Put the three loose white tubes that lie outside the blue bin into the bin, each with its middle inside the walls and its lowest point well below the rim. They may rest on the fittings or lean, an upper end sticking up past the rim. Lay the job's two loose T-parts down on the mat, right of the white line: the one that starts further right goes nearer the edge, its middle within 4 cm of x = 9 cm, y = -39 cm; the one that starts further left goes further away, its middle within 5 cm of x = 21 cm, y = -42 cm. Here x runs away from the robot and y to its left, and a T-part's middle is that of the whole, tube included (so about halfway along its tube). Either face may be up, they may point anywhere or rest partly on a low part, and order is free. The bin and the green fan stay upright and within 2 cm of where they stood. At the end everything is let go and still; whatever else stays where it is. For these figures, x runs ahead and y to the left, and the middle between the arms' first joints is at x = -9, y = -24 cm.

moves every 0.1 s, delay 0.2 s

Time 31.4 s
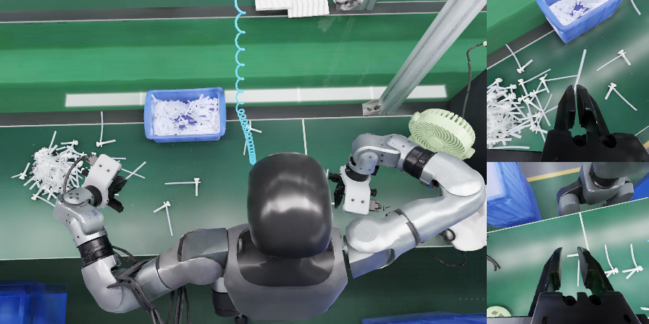C572 R559724289495588452402505520023e593659287 L428720315537580547582496443004e441686252

L535506554494510499497
L533517552494509500497
L532526550493510501497
L524540540493509503497
L516548529494508504497
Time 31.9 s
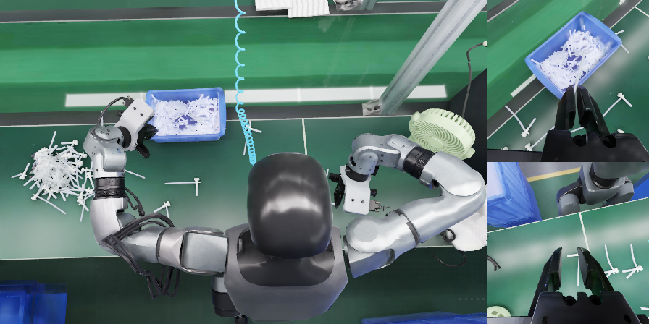C572 R559724289495588452402505520023e593659287 L446718345548578541570494429004e442684277

L505541515496505505497
L501527509499504504497
L499512504500502503519
L501503504501502502519
L502498504501502502513
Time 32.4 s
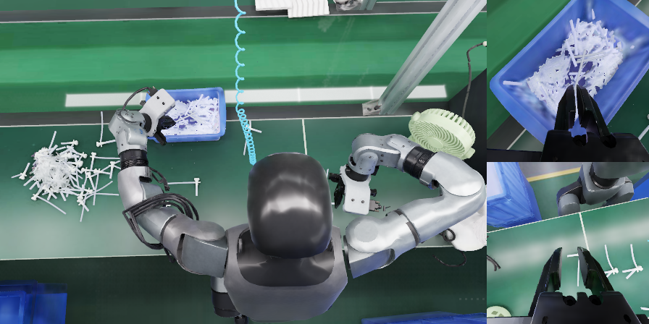C572 R559724289495588452402505520023e593659287 L451734352549581532565491425009e450689291

L503497504
L504497504
L504496505
L503497504
L502498502
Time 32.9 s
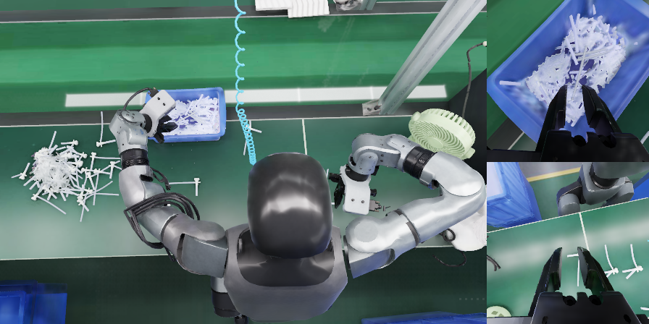C572 R559724289495588452402505520023e593659287 L451733353548582532565492424022e450689291

hold
hold
hold
hold
L499489496499507500500
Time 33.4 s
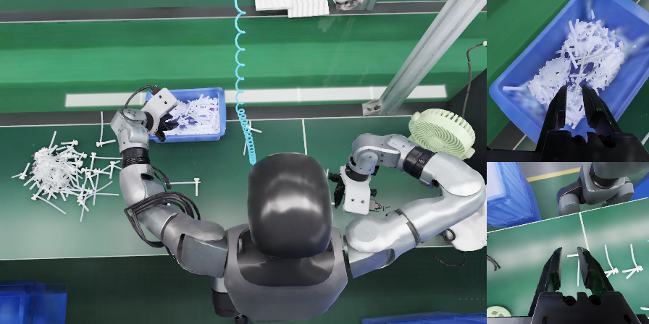C572 R559724289495588452402505520023e593659287 L451733353548582532564492423022e450688291

L500477492499514501500
L499470478499526502500
L499470466499534503500
L501478456499540503500
L502487450499541503500
L503495446500542501500
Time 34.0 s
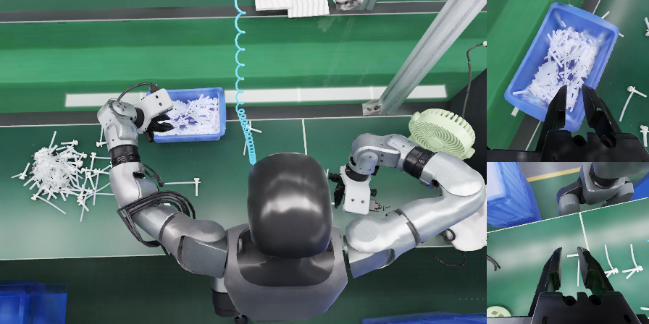C572 R559724289495588452402505520023e593659287 L451722345553584511532493405022e447682290

L505501445499542500500
L505506446499542499500
L502510445498541499500
L499512446498541500500
L497512447498540500500
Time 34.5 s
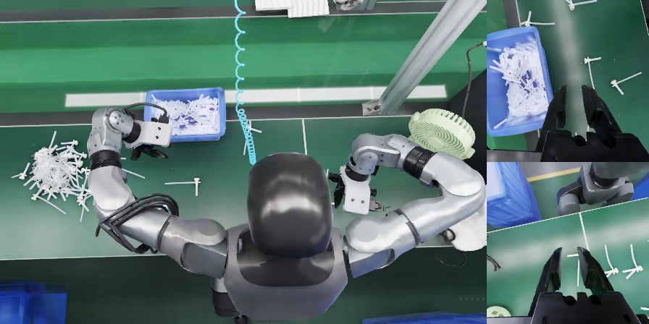C572 R559724289495588452402505520023e593659287 L454720326547586480469494405022e442672285

L495513449499540501500
L495512452500541501500
L495514455500540501500
L496516459501539501500
L496515469502532500500
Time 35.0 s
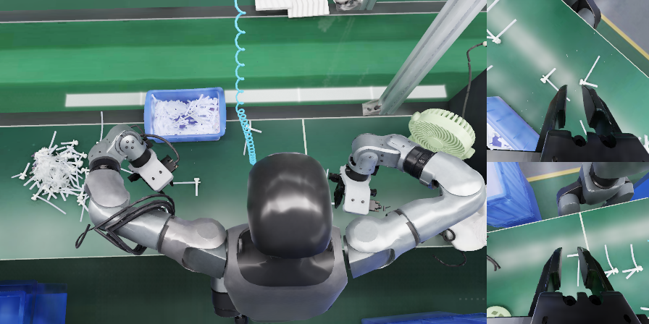C572 R559724289495588452402505520023e593659287 L456725304525586455420493441022e441669283

L496514476502525501500
L497509488501513501500
L498504496501506500500e501497502
Le501496503
L498501497
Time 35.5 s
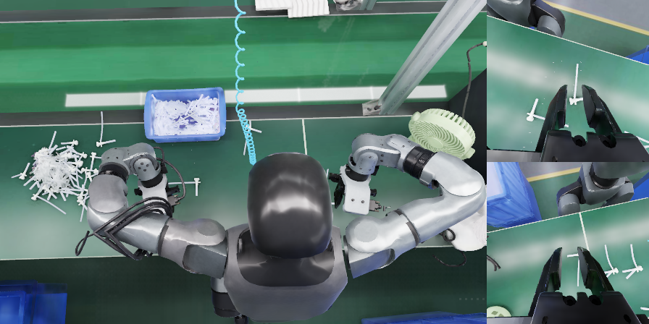C572 R559724289495588452402505520023e593659287 L457730295510587452405494470022e440670281

L497502494
L498501497
hold
hold
hold
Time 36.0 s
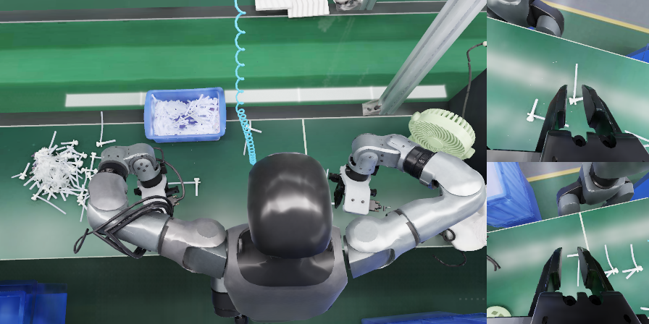C572 R559724289495588452402505520023e593659287 L457730294509587451405494471022e440669282

L499508500
L498515499
L496520500
L496521502
L497518502
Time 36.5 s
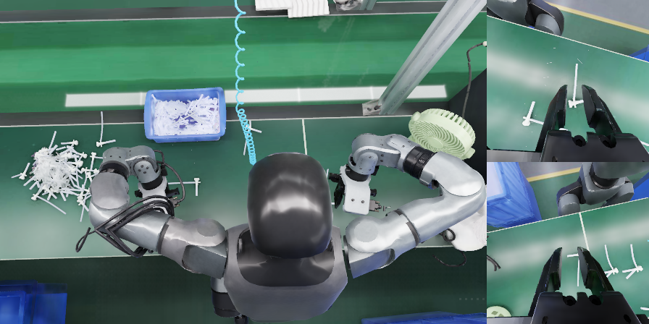C572 R559724289495588452402505520023e593659287 L457734293510586450405494470022e441671283

L497514502
L498509502
L499507502
L499503502500500501478
L500502501500500501478
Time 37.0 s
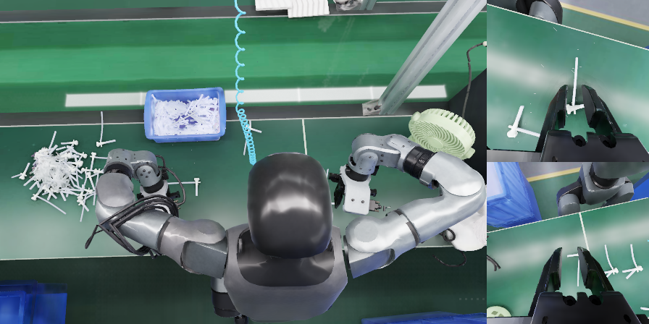C572 R559724289495588452402505520023e593659287 L456740293510587451405494470022e442676284

L502502501500499500491
L503502501
L502501501
L503501501
L503490501
L502479500
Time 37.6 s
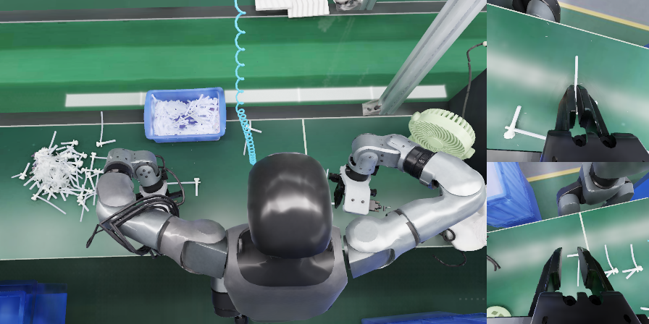C572 R559724289495588452402505520023e593659287 L455740293509586450405493471003e442675284

L501467499
L500463497
L501475496
L501490495
L499498496
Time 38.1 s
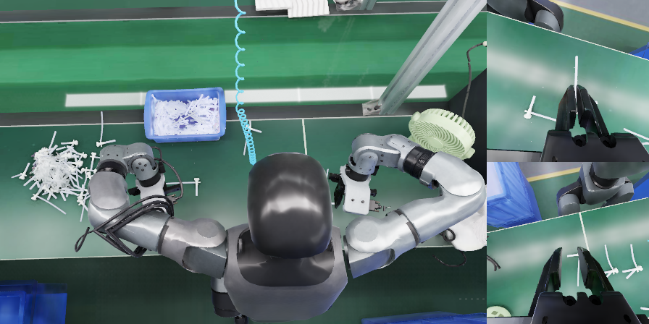C572 R559724289495588452402505520023e593659287 L456728295510587452405494469003e441669282

L498499499
L498499499
L498499499
hold
hold
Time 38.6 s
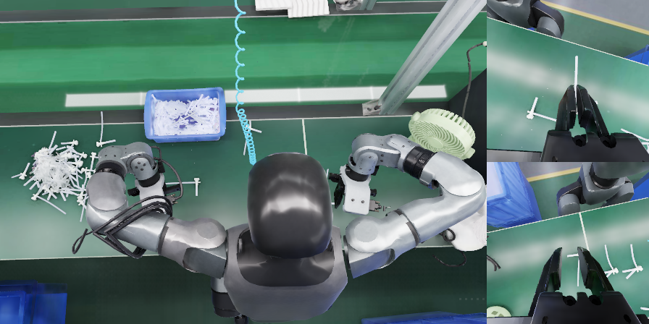C572 R559724289495588452402505520023e593659287 L456728294510587451405493469003e440668281

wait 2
L513499506500495500498
L526499511500489500498
L548499520500479500498
L561499525499472500498
L571499529499467500498
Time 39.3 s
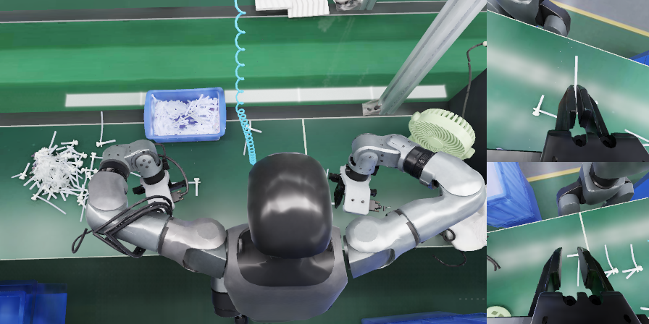C572 R559724289495588452402505520023e593659287 L463728298515587453409493459003e441668283

L574500531499465500498
L574500532499464500498
L574499533500463500498
L572499533500463500498
L571499533500463501498e529519533
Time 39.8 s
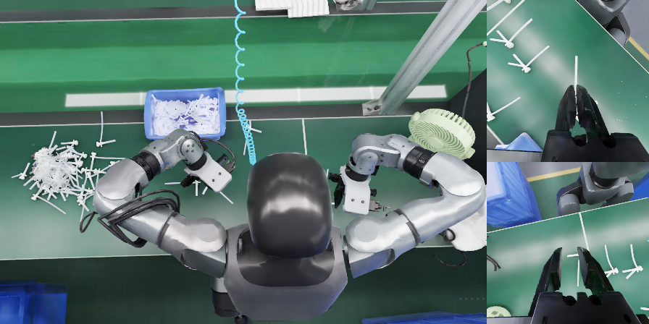C572 R559724289495588452402505520023e593659287 L492728311537586465440493420003e446670291

L569499534500464501498e537524534
L569497536501463500498
L568496539502463500498
L566498539501463501498
L565501539501463500498
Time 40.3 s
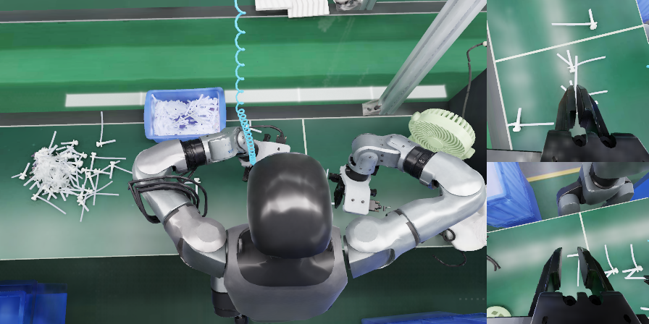C572 R559724289495588452402505520023e593659287 L523730323550585486488492401003e464679304

L564504540502462500498
L555509537502464500498e570520490
L548515532501466500498e566513483
L528517529502473501498
L517515523503480501498
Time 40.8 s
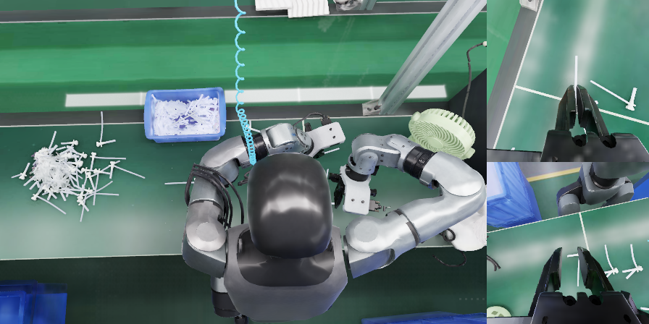C572 R559724289495588452402505520023e593659287 L551734333551585511537490408003e492687307

L509509515504488500498
L508506509504492500498
L506501505503497499520
L506498502502500499520
L505495501502501499514
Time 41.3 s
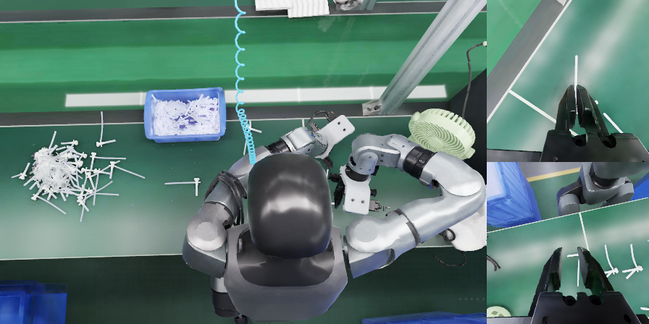C572 R559724289495588452402505520023e593659287 L555741338546586523556492418008e503689302

L504496501
L504496500
L504496500
L504496499
L503496499
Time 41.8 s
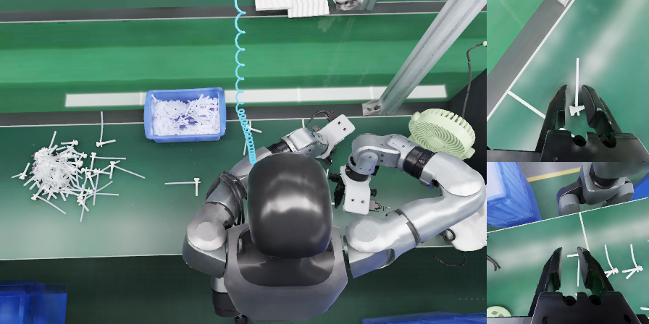C572 R559724289495588452402505520023e593659287 L555741338546585524557492418022e504689302

L502497499
L501498500
hold
hold
hold
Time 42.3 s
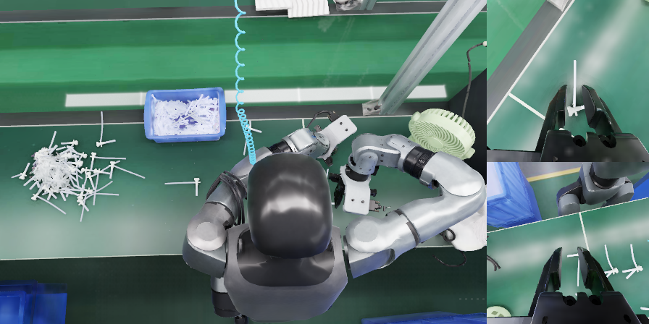C572 R559724289495588452402505520023e593659287 L556739338547585524556493417022e502689303

hold
L497486500
L494472500500501500500
L482460496500503499500
L471457491500504498500
L472463484499505498500
L479470478499505498500
L489483484499503499500
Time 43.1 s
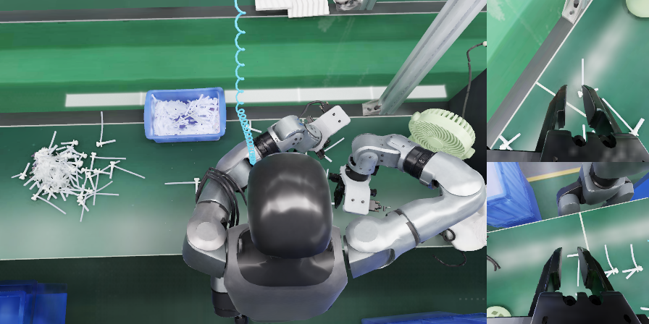C572 R559724289495588452402505520023e593659287 L546725338547585526554495416022e496689305

L494491492
L498498499
hold
hold
hold
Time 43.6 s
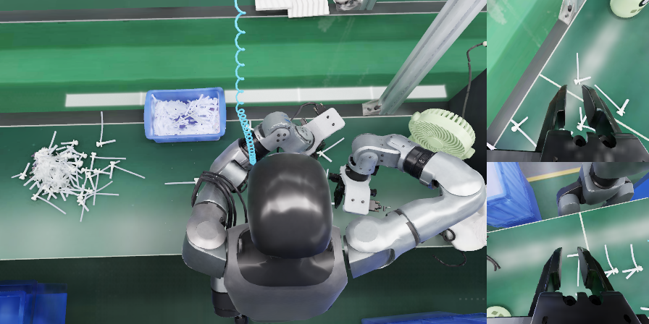C572 R559724289495588452402505520023e593659287 L543720334548584524552495415022e492691305

hold
hold
hold
hold
hold
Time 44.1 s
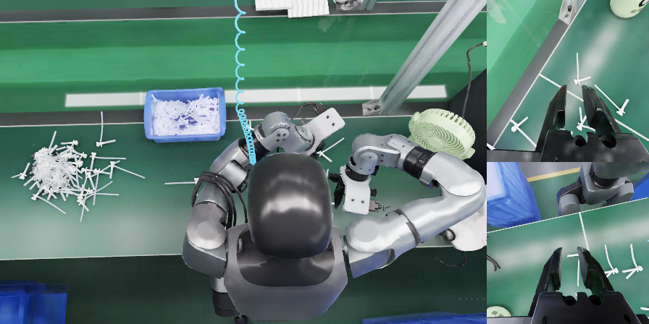C572 R559724289495588452402505520023e593659287 L543721334548584524552494415022e492691305

hold
hold
hold
hold
hold
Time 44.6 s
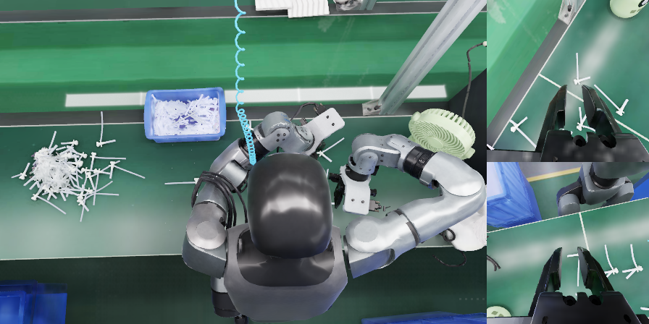C572 R559724289495588452402505520023e593659287 L543721334548584524552494415022e492691305

done
